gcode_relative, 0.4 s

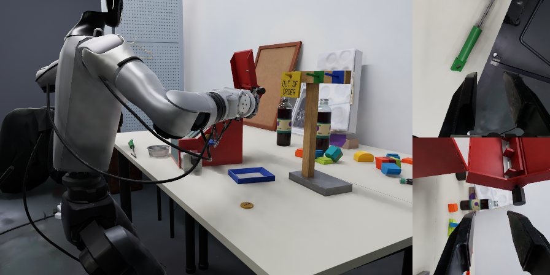R 388 -69 177, 75 64 -14, 21 -2 98, 36. L 102 373 87, 16 -17 -97, -92 -39 -8, 28. Camera -95 -803 259, 42 89 -19, 91 -42 -1

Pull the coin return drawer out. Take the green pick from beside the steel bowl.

T1 G91 G1 X-57.7 Y-7.5 Z-46.3 A8.2 B26.4 C4.0 S35.5
T2 G91 G1 X-14.0 Y-7.9 Z-27.9 A16.5 B9.6 C-20.3 S28.2
